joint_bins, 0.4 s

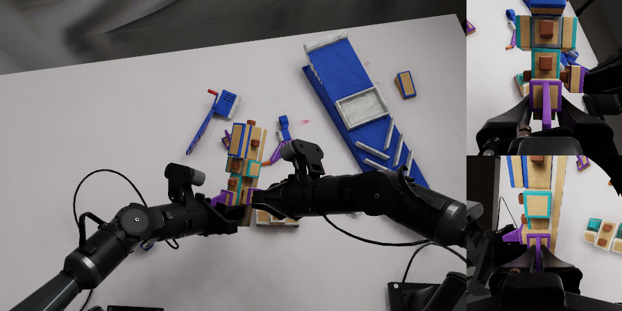R joints 42 72 -44 49 30 6, 196 -1 205, 22 74 -64, 10 -67 -74, 5. L joints -27 73 -34 -64 30 37, 197 54 169, 27 -71 -65, -46 -69 56, 31. Camera -4 -1 843, 42 6 -91, -8 -99 -10

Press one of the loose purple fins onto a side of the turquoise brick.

130 132 127 132 125 125 0 128 128 129 125 127 130 0
